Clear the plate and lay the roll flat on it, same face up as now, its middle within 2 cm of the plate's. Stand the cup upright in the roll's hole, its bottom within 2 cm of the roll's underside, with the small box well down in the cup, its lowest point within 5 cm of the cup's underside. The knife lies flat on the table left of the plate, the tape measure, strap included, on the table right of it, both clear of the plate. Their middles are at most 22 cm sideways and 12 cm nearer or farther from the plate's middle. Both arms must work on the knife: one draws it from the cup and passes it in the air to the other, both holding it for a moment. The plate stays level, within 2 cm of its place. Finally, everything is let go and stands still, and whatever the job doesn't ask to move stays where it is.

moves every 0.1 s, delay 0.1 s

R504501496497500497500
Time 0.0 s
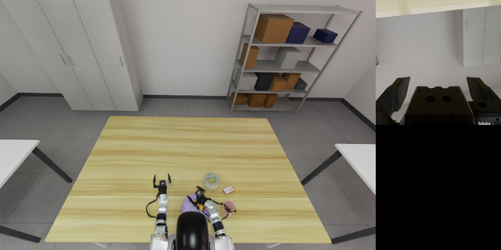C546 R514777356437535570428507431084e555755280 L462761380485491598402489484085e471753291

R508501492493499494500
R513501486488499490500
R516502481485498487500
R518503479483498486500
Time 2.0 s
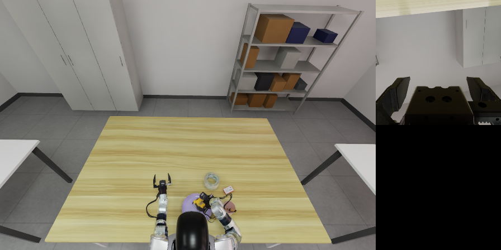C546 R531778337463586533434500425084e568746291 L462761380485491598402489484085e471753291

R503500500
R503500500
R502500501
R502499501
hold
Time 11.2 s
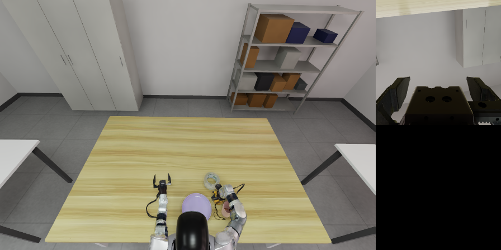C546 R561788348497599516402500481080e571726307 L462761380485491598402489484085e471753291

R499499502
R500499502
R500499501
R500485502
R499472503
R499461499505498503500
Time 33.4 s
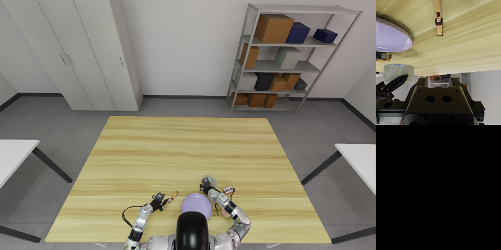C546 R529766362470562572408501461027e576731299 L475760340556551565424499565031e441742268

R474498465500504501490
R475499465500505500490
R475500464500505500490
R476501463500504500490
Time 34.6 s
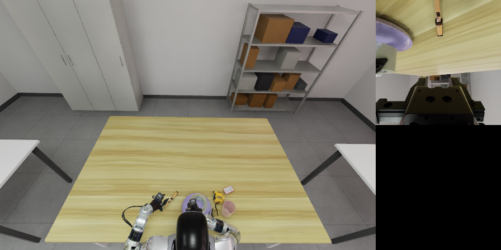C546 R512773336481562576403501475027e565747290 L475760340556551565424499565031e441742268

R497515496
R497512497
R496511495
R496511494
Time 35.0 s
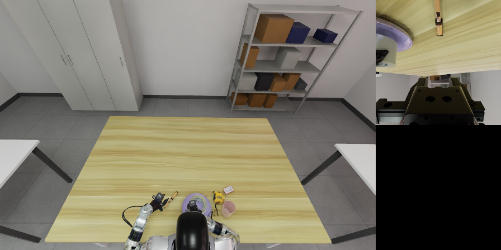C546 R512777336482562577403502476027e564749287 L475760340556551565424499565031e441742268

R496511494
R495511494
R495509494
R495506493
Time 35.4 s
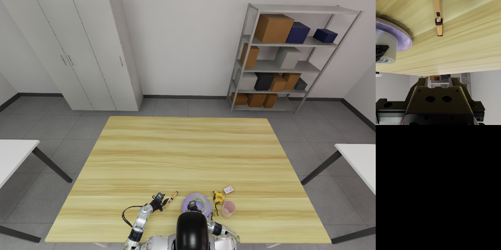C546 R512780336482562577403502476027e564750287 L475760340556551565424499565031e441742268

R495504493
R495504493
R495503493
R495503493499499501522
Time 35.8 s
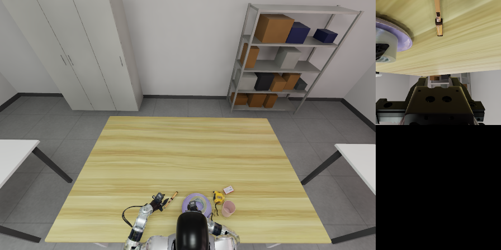C546 R512780336482562577403502476027e564750286 L475760340556551565424499565031e441742268

R496502495499499501522
R498501497499499501517
R499502497
R499501498
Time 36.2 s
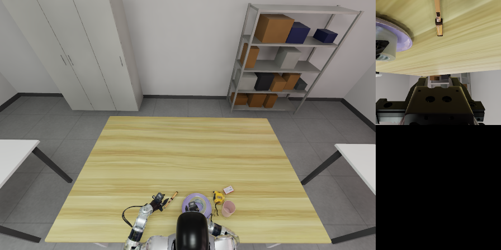C546 R511781335481562576403501475047e563750286 L475760340556551565424499565031e441742268

hold
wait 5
R500487496
R500474493
R507456491501496500500
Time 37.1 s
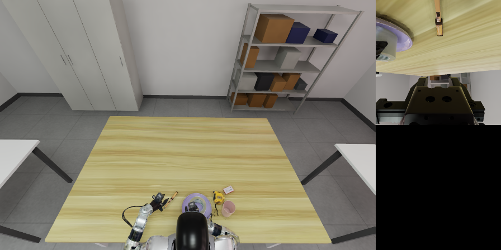C546 R511778334480562576403500475047e564749286 L475760340556551565424499565031e441742268

R515446492501491500500
R523444492502487501500
R526446492501484503500
R529459493501485503500
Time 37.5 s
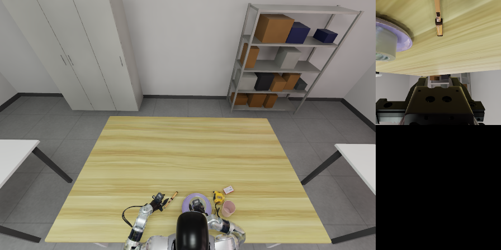C546 R520759332471560575407502463047e575739287 L475760340556551565424499565031e441742268

R527469493501485504500
R529481495502487504500
R532485498503488504500
R534485503506489504500
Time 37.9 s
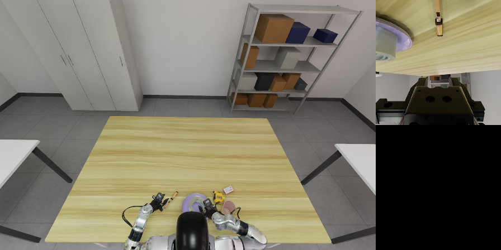C546 R530754327459562567414497450047e588723278 L475760340556551565424499565031e441742268

R536483508509489503500e503466456
R537481512512489503538e498489462
R541481514513489501538
R544486511511489498523
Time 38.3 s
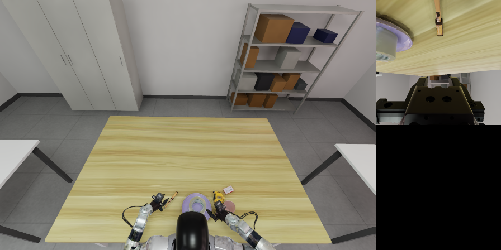C546 R542753325447558562421492439070e591712261 L475760340556551565424499565031e441742268

R546491506507490498505
R546497502505490498500
R546502500504490498500
R545509499504490499500
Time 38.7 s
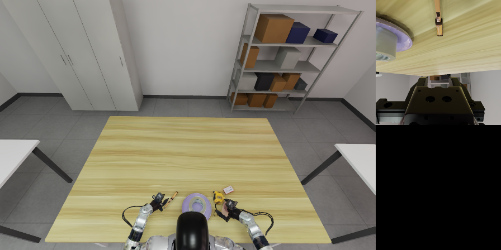C546 R558750325436552557432497427084e589714256 L475760340556551565424499565031e441742268

R542515497503490499500
R530513497501494499500
R525516496499495499500
R521516497500496499500
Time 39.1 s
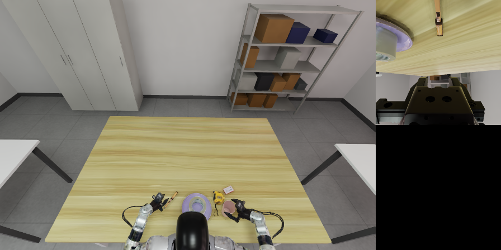C546 R567754324429550550441498419084e590718259 L475760340556551565424499565031e441742268

R522516498501496499500
R519515496499497498500
R517513497499498498500
R514511497499499498500
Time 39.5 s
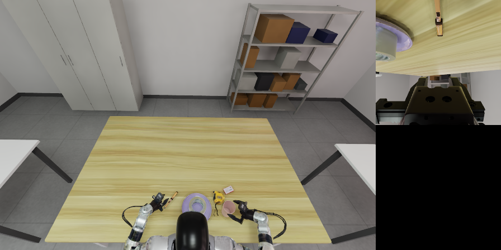C546 R571759324427549547445499416084e589722262 L475760340556551565424499565031e441742268

R512509498500499499500
R511507499
R511507499500499499500
R511507499
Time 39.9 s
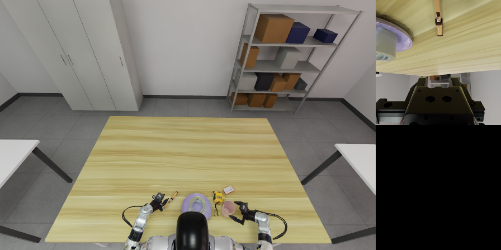C546 R573762323425549545448499415084e589725264 L475760340556551565424499565031e441742268

R511506499500500498500
R509504499
R507501500
R506500500
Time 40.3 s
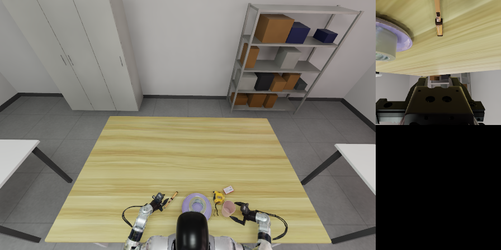C546 R575764323425549543450499414084e588727266 L475760340556551565424499565031e441742268

R506499501
R506499501
R506499501
R504499501
R503498501
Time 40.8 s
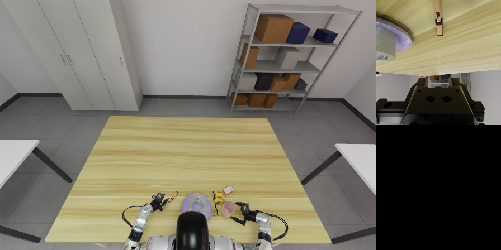C546 R576764323425550544449499414084e588727266 L475760340556551565424499565031e441742268

R502498501
hold
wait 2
R495508504
R490516508
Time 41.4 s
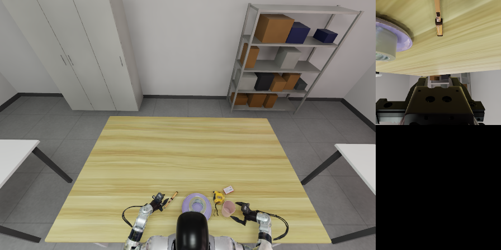C546 R576764323426550544449500414084e588727266 L475760340556551565424499565031e441742268

R484521511
R482521510
R484515508
R485510506
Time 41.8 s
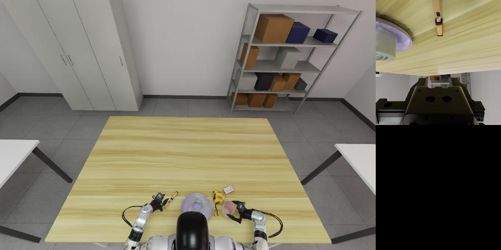C546 R571770327426550545448500414084e587731268 L475760340556551565424499565031e441742268

R490506503499499500460
R494503501500499501460
R497501500500499501460
R497501500500499500460
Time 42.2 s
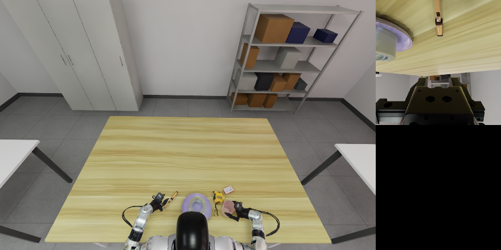C546 R569771328426550545448500414072e586732269 L475760340556551565424499565031e441742268

R497502500500499500460
R497489500
R497476500
R488458502
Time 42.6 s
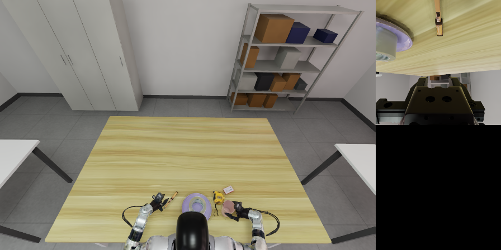C546 R569770328426551543449499414072e587730269 L475760340556551565424499565031e441742268

R478446506
R472454506502500502490
R472464507502500503490
R482479505502500503490
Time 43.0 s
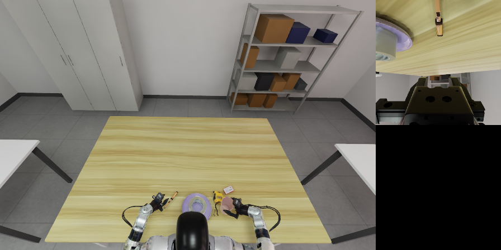C546 R562755329426552543449499414072e590720265 L475760340556551565424499565031e441742268

R492489503e501491501
R498495503e501494501
R499497502
R500498502
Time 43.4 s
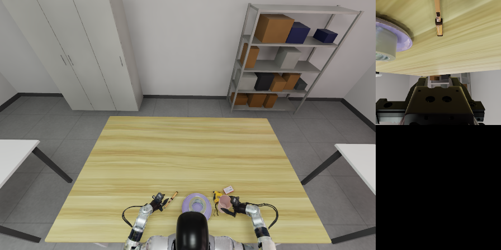C546 R560753329425551543450499414072e591717265 L475760340556551565424499565031e441742268

R501497502
R500497502
R500498501
hold
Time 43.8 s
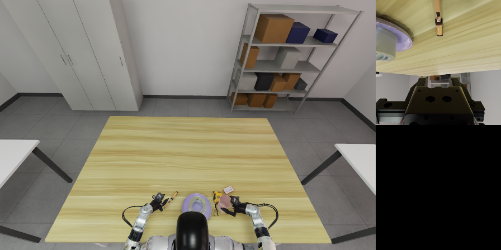C546 R560752329425550544449499414072e591717265 L475760340556551565424499565031e441742268

hold
hold
R489500501500502500490
R478500503500504500490
R467499503499506500490
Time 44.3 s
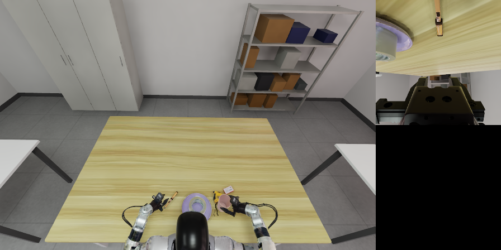C546 R558752330426550546447500415072e591717265 L475760340556551565424499565031e441742268

R463499504499507500490
R461501503499507500490
R460502502499507500490
R460503501498507500490
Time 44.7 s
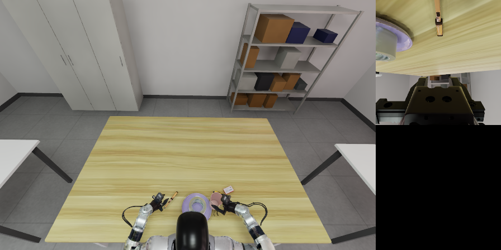C546 R544750333431549554439502421072e591718267 L475760340556551565424499565031e441742268

R462505499497507500490
R475507497497504500490
R479508496496504500490
R480506498497504500490
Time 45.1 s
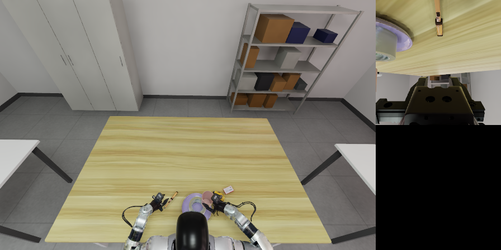C546 R534750334436549559433501426072e590722272 L475760340556551565424499565031e441742268

R477504498498503500490
R482506497498502499490
R486505497498502499490
R488504497
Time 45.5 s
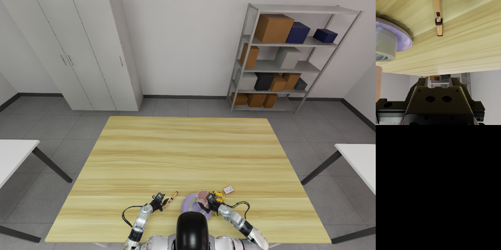C546 R528750335438549561431501428072e588726276 L475760340556551565424499565031e441742268

R489503497
R489503498499501500490
R489503498
R489502498
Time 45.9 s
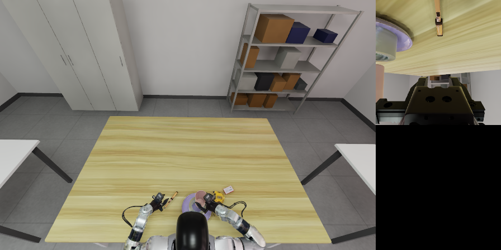C546 R524751335439549562429500430072e587728279 L475760340556551565424499565031e441742268

R492502498
R494502498
R496502497
R497501498
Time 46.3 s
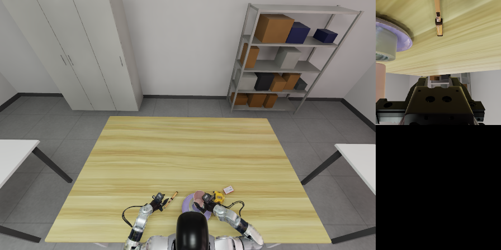C546 R523751335440550562428500430072e586730281 L475760340556551565424499565031e441742268

R497500498
R497500498
R497500498
hold
hold
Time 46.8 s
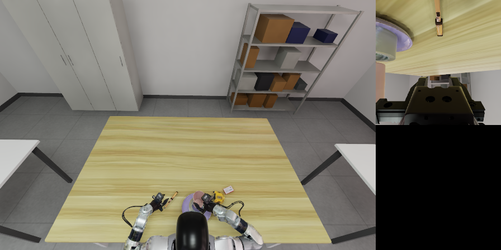C546 R522751335439550561429499430072e586730281 L475760340556551565424499565031e441742268

hold
hold
R499505498
R499509496
R499517497
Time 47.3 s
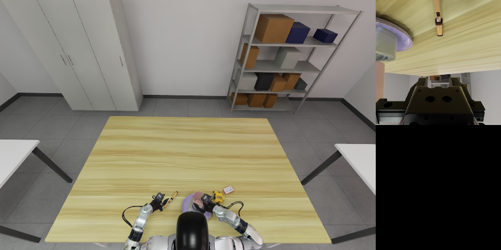C546 R522753334439551561429499430072e585731280 L475760340556551565424499565031e441742268

R499522499
R500527501
R502528502
R502527501
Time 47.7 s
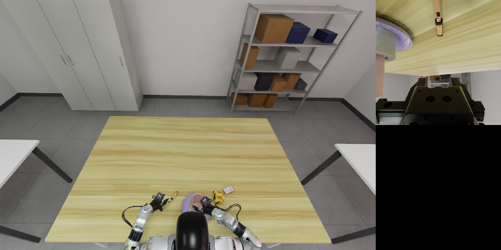C546 R521761333439550561429498430072e584735277 L475760340556551565424499565031e441742268

R501526500
R500521500
R500516500
R500509499
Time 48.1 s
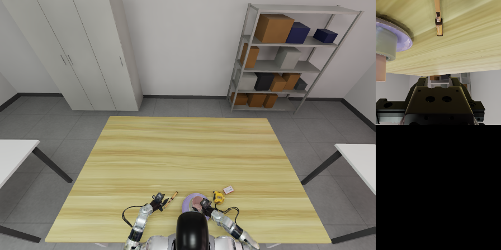C546 R522768334439550561429499430072e582737275 L475760340556551565424499565031e441742268

R500504499
R499501499500500500514
R499501499500500500513
R500501499500500500511
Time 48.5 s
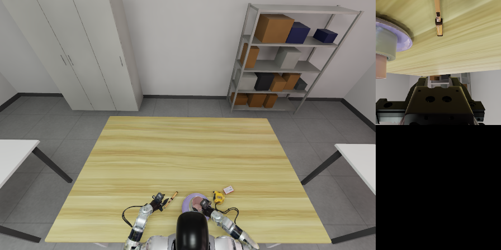C546 R522770334439550561429499430082e582738275 L475760340556551565424499565031e441742268

hold
hold
hold
hold
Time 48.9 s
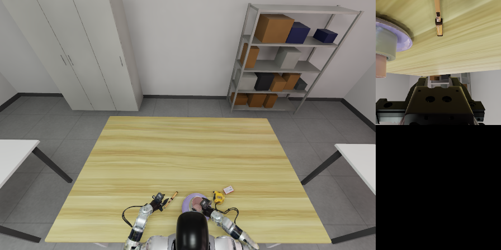C546 R522770334439550562429500430084e582738274 L475760340556551565424499565031e441742268

R507495493
R513490486
R516477482
R515468482
R511465487
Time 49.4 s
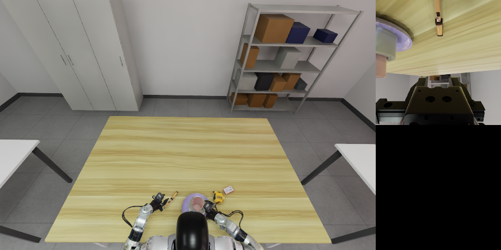C546 R528767328441552562428501430084e586732270 L475760340556551565424499565031e441742268

R505465492501500503500
R500476498501500503500
R499487500
R499496501
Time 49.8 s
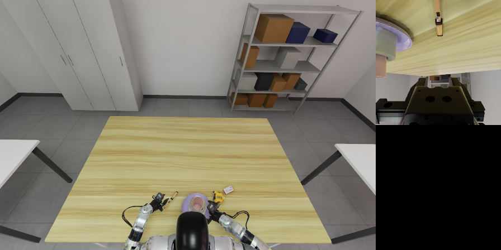C546 R530758325440551562429501430084e590722267 L475760340556551565424499565031e441742268

hold
hold
hold
R505500504498505501476
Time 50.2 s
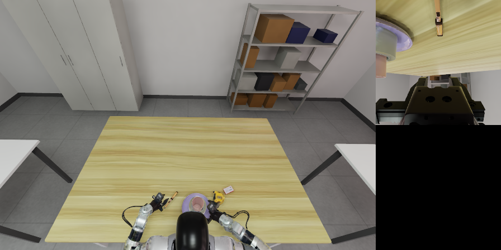C546 R530757325440550562429500430084e590722267 L475760340556551565424499565031e441742268

R511500509497509500476
R519501515494515500487
R525501519493520500500
R528502521492522500500
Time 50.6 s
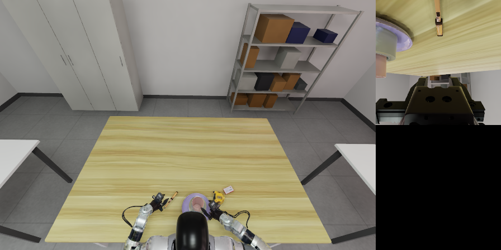C546 R534757329447552567421497439061e590722267 L475760340556551565424499565031e441742268

R528502521491523500500
R529502521491523500500
R529503520490523501500
R529505520491523501500
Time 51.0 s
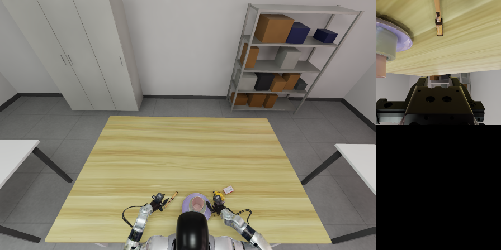C546 R543757337466558574407492463061e590723271 L475760340556551565424499565031e441742268

R528505520491523501500
R527510518490522500500
R527513517490522500500
R526519515490523500500
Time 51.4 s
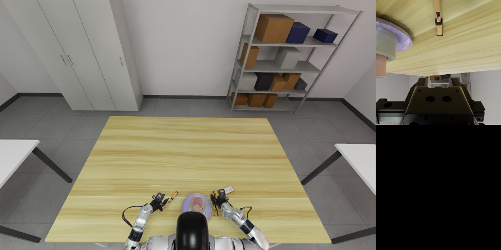C546 R552758344485565575401489490061e588725277 L475760340556551565424499565031e441742268

R525521514490523500500
R524522514491523500500
R524523515491523500500e484522516
R524523515491523500500e482523517
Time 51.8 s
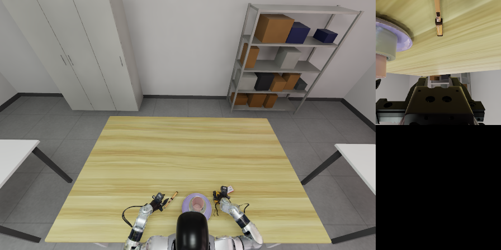C546 R560766350506574567403488522061e584731283 L475760340556551565424499565031e441742268

R526522515492523499500
R528520516492523497500
R527520516492523498500
R525522515492523498500
